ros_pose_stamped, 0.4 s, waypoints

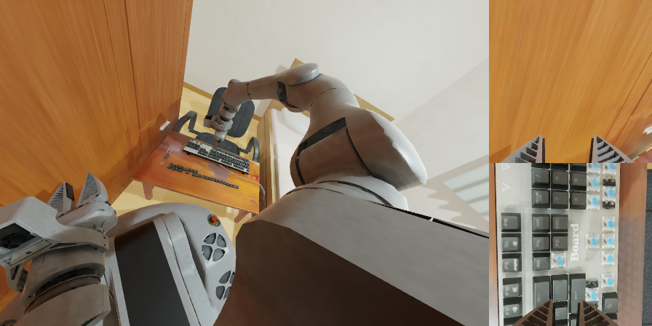R 541 -462 94, 11 -9 -99, 72 -67 14, 17. L 341 67 286, 93 -2 -36, 10 -95 30, 35. Base. Head -43 54. Camera 43 -22 687, 37 -64 -67, -56 -73 39
right_pose: {position: {x: 0.5407, y: -0.4619, z: 0.0941}, orientation: {x: 0.914, y: 0.398, z: 0.031, w: 0.065}}
right_gripper: {position: 0.0174}
left_pose: {position: {x: 0.3414, y: 0.0671, z: 0.2855}, orientation: {x: 0.814, y: 0.127, z: 0.558, w: 0.097}}
left_gripper: {position: 0.0351}
base: {forward: 0.0000, left: 0.0000, turn_left: 0.000}
head: {pan: -0.756, tilt: 0.951}

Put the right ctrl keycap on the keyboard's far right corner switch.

right_pose: {position: {x: 0.4949, y: -0.3930, z: 0.1009}, orientation: {x: 0.917, y: 0.393, z: 0.027, w: 0.066}}
right_gripper: {position: 0.0066}
left_pose: {position: {x: 0.3412, y: 0.0671, z: 0.2864}, orientation: {x: 0.815, y: 0.128, z: 0.557, w: 0.097}}
left_gripper: {position: 0.0359}
base: {forward: 0.0000, left: 0.0000, turn_left: 0.001}
head: {pan: -0.756, tilt: 0.948}
